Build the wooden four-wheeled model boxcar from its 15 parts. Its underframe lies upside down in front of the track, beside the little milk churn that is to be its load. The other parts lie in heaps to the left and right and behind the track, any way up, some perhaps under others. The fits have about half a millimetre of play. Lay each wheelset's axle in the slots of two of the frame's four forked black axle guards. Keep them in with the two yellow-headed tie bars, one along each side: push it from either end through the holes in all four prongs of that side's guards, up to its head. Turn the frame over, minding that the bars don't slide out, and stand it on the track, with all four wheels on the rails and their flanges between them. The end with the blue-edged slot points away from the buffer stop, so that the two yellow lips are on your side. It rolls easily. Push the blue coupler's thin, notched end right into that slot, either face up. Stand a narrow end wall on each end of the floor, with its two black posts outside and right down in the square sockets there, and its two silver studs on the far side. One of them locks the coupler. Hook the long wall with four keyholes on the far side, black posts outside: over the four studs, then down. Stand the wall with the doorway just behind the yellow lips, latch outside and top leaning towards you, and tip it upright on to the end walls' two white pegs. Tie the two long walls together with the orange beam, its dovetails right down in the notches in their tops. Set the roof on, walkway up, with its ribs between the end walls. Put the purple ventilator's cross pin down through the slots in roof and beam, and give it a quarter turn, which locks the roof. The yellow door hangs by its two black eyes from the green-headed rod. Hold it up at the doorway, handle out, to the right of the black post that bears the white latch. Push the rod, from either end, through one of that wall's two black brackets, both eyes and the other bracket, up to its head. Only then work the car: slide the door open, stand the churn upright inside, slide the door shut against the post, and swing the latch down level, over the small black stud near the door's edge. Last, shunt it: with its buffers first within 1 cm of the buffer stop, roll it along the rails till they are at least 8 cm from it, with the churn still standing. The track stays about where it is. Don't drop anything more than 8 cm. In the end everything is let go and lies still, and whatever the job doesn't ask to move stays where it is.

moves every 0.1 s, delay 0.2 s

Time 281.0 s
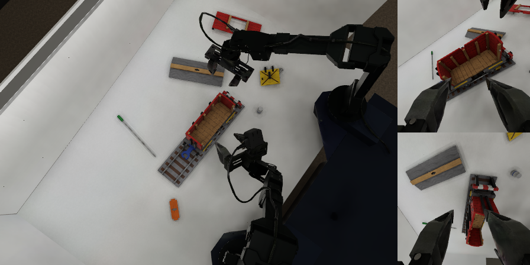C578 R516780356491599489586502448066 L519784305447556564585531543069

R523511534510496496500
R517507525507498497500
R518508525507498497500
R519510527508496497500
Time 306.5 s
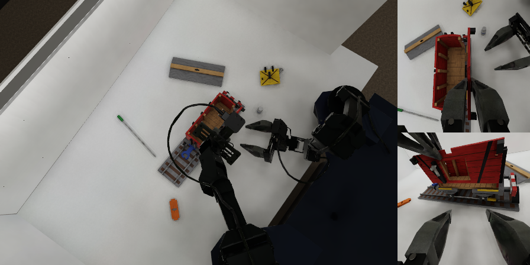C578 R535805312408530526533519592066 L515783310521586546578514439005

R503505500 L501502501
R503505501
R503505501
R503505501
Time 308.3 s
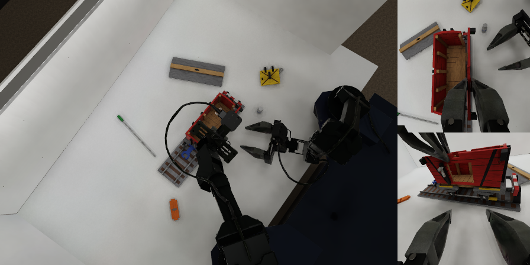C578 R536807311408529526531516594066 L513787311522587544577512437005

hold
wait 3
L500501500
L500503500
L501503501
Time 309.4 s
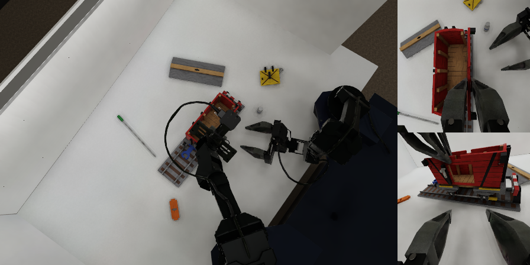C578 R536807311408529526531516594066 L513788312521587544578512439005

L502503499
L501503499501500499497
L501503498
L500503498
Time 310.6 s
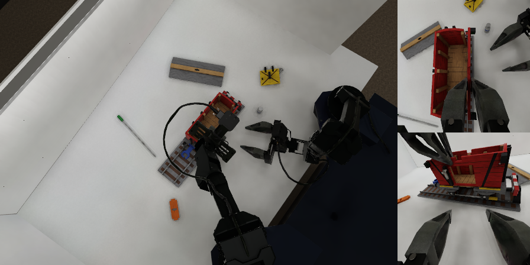C578 R536807311408529526531516594066 L512789312523586547578512439005

hold
hold
hold
hold
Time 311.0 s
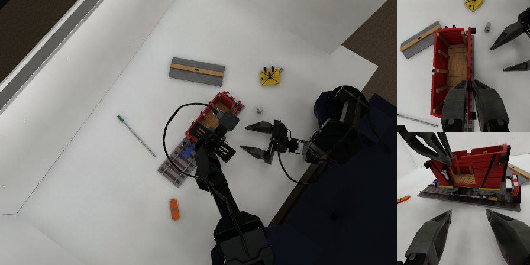C578 R536807311408529526531516594066 L512789312522586546578513439005

L501501500
L501502500
L500503500
L500503500
L500503500
hold
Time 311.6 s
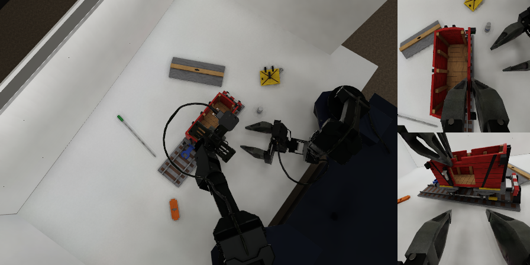C578 R536807311408529526531516594066 L512789312523586546578512439005

hold
hold
L499500501499500499497
L498500502498499497497
L497500502497500496497
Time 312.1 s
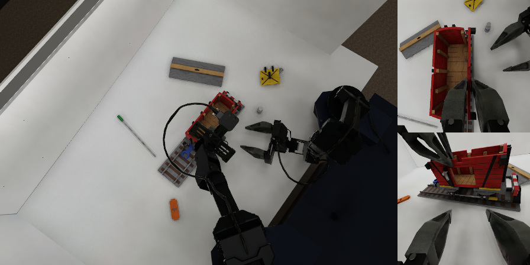C578 R536807311408529526531516594066 L512790312523586546578512439005

L498500502497500496497
L498500502497500497497
L498500502497500497497
L498500502497500497497
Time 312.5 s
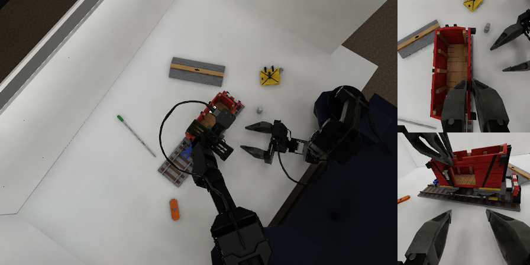C578 R536807311408529526531516594066 L512790313526586544579507438005

L498500502497500497497
L498500502498500497497
L498500501498500497497
hold
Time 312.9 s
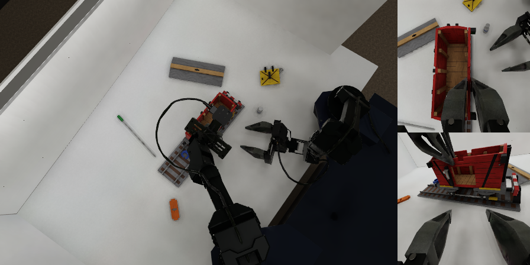C578 R536807311408529526531516594066 L511790313530586540579501438005

hold
hold
hold
hold
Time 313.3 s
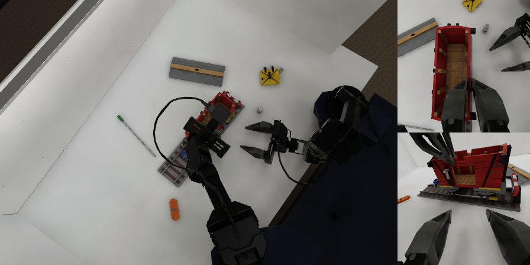C578 R536807311408529526531516594066 L511790314532586540579500438005

L500500500499500500514
L500500500500499500510
L500500500500500500506
hold
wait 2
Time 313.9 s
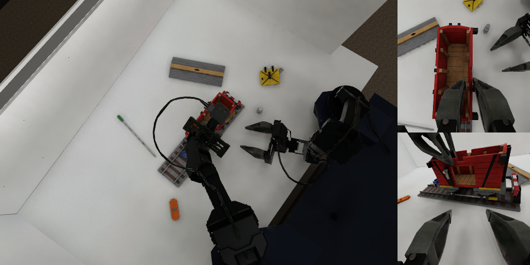C578 R536807311408529526531516594066 L510790314531586539579499439014

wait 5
L496486494
L491472487
L485468481497494501500
L482471477493488502500
L481483471491486503500
L479494466491487503500
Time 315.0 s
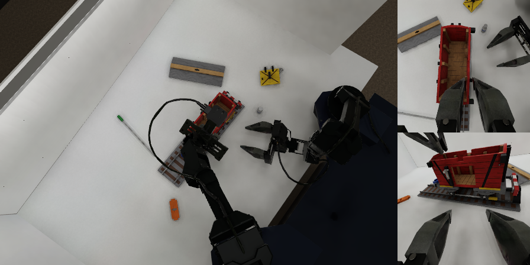C578 R536807311408529526531516594066 L507781308529588537583497444014

L480501466492488503500
L481506465492489502527
L482510463492489502527
L481512461492489502516
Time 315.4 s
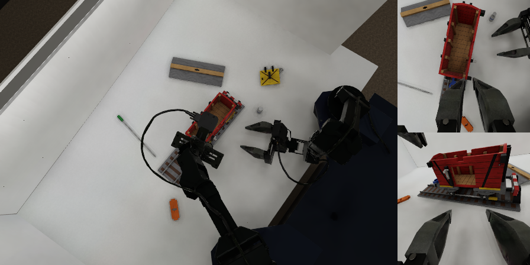C578 R536807311408529526531516594066 L501779299521592533590495456019

L486510471494492501500
L486511472495492501500
L485514468494491501500
L482517463493490501500
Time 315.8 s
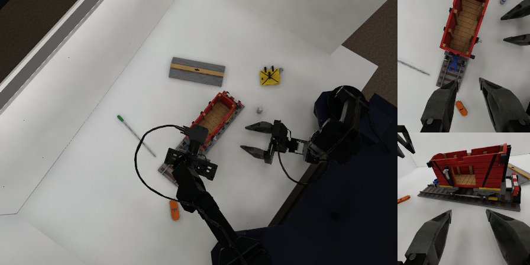C578 R536807311408529526531516594066 L495782288516595528594494467040

L487514472495492501500
L487515473495492501500
L486517470494492501500
L483520464493490501500
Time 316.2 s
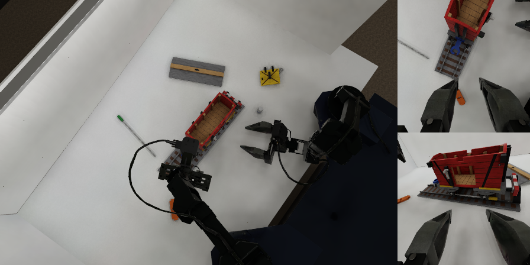C578 R536807311408529526531516594066 L490786277512597523597494477040

L488516472494492500500
L489519473494491500500
L488522470493491501500
L485526465492489501500
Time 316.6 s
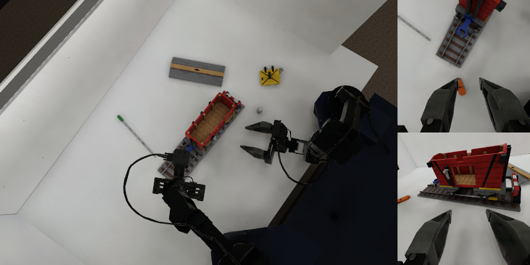C578 R536807311408529526531516594066 L485791267508598518599494487040

L489520473494492500500
L492522476493491500500
L493524477492490501500
L493524477492490501500
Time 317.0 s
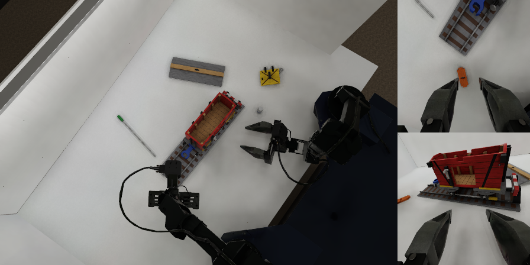C578 R536807311408529526531516594066 L480797259505599513600495498040

L494520480493491501500
L497519486495493500500
L500518491496496500500
L502516494497497500500
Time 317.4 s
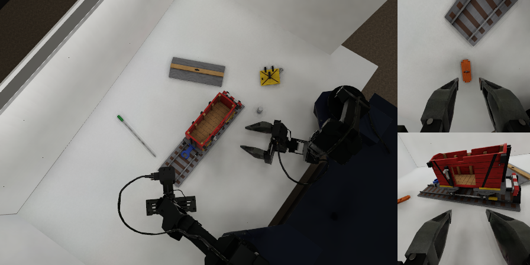C578 R536807311408529526531516594066 L477803253502600506599497510040

L502514495497497499500
L504513495497498499500
L503512495497498499500
L503512496498498500500
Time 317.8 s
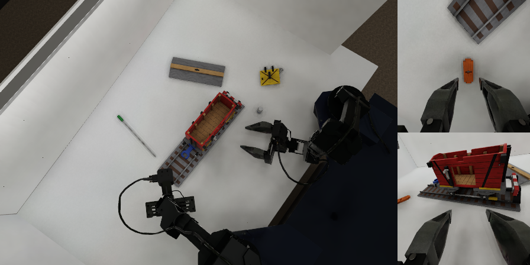C578 R536807311408529526531516594066 L476808251502600503599498515040

L503511496498498500500
L503508497
L504506497
L505504497
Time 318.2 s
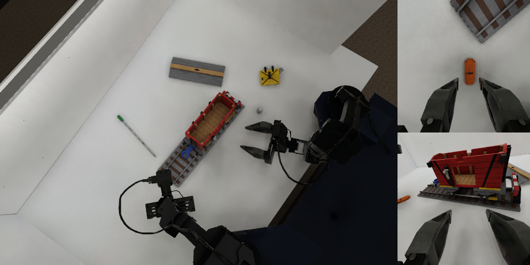C578 R536807311408529526531516594066 L476810251501600501598499518040

L505504497
L505504498
L505503498
L504502498
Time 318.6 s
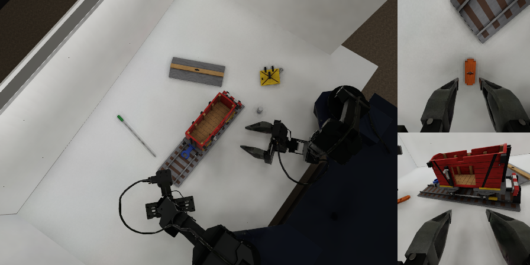C578 R536807311408529526531516594066 L476811251501600501598499518040

L503501499
hold
hold
hold
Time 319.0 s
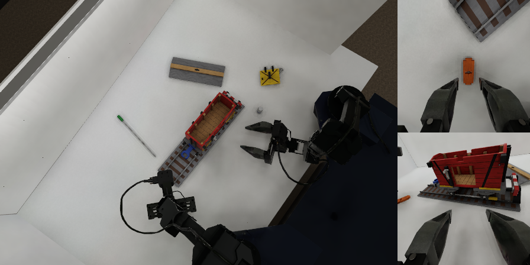C578 R536807311408529526531516594066 L477811250502600500598498518040

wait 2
L500508500
L499514499501500500500
L499514499
L498512499
L499511499
L499509499
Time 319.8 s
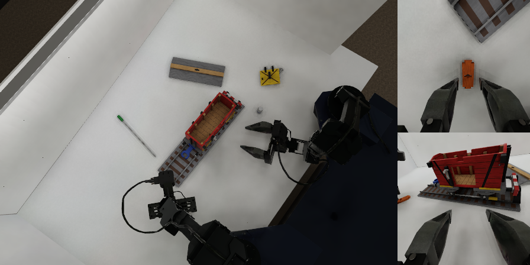C578 R536807311408529526531516594066 L477815250502600501598498517040

L499508499
L498507499
L498508499
L498507499
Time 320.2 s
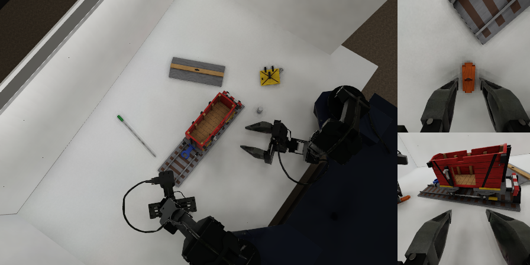C578 R536807311408529526531516594066 L477819251502600501598498518040

L499507499
L498503499
L499501499
L498500499
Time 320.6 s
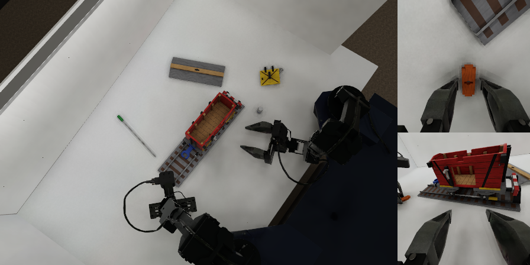C578 R536807311408529526531516594066 L477821251502600501598498518040

L498500499
L498500499
L499500498
hold
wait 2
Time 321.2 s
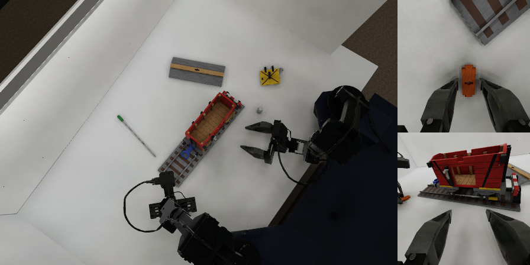C578 R536807311408529526531516594066 L477821250502600501598498517040

hold
hold
L500500500500500500460
L500500500500500500460
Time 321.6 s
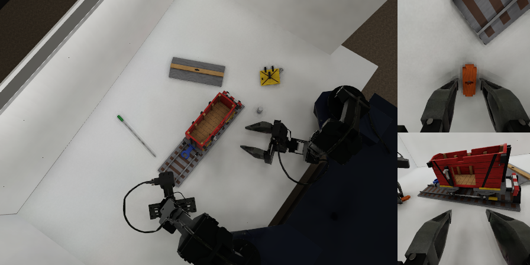C578 R536807311408529526531516594066 L477821250502600501598498518040

L500500500500500500474
L500500500500500500476
L500500500500500500476
L500500500500500500476
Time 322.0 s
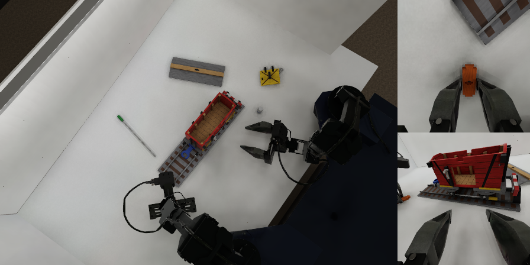C578 R536807311408529526531516594066 L477821250502600501598498518025

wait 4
L500485500
L500471500
L502459500500498500490
L505455499499496501490
L515453508498491501490
L525453518497488502490
